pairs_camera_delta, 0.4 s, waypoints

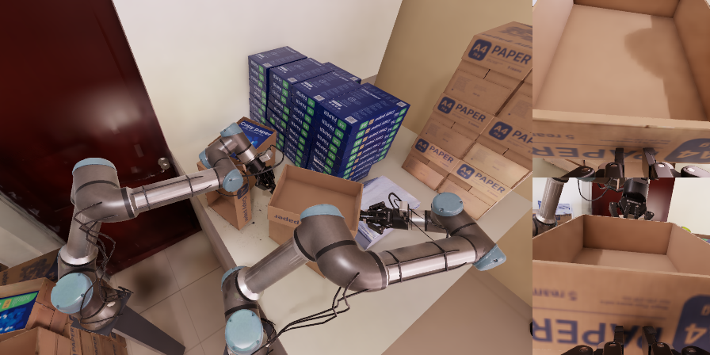R 369 151 979, -85 0 52, 34 -75 56, 20. L 32 52 1051, 55 76 36, -34 59 -73, 20. Camera 1120, 0 -67 -74

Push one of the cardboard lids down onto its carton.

R: position x=-13 y=-35 z=-40 rotation rx=-6.9 ry=-1.3 rz=+3.5 grip=-1 | L: position x=-3 y=-46 z=-42 rotation rx=-9.1 ry=+2.5 rz=-1.7 grip=+1
